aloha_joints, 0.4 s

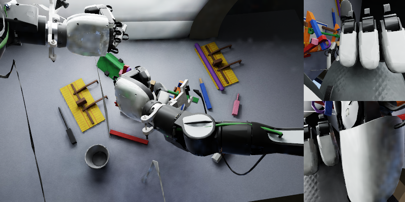R joints -18 -82 49 -83 -27 -48, 461 23 160, 57 -24 -78, -38 -92 -1, 11, tips 23 91 78, 27 57 83, 23 74 8, 40 72 -2, 58 70 -13. L joints 9 -77 115 -77 78 -135, 604 139 239, 54 -15 -83, -26 -97 1, 91, tips 30 -133 70, 34 -18 82, 15 -76 6, 30 -74 -6, 46 -72 -18. Camera 166 40 744, 40 -2 -92, -6 -100 0
[0.156, -1.345, 2.010, -1.337, 1.367, -2.353, 0.93, 0.030, -0.133, 0.070, 0.034, -0.018, 0.082, 0.015, -0.076, 0.006, 0.030, -0.074, -0.006, 0.046, -0.072, -0.018, -0.312, -1.430, 0.854, -1.447, -0.472, -0.838, 0.12, 0.023, 0.091, 0.078, 0.027, 0.057, 0.083, 0.023, 0.074, 0.008, 0.040, 0.072, -0.002, 0.058, 0.070, -0.013]

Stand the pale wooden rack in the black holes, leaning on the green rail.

[0.156, -1.345, 2.010, -1.337, 1.367, -2.353, 0.98, 0.030, -0.133, 0.070, 0.034, -0.018, 0.082, 0.015, -0.076, 0.006, 0.030, -0.074, -0.006, 0.046, -0.072, -0.018, -0.343, -1.440, 0.889, -1.520, -0.439, -0.784, 0.00, 0.023, 0.091, 0.078, 0.027, 0.057, 0.083, 0.023, 0.074, 0.008, 0.040, 0.072, -0.002, 0.058, 0.070, -0.013]
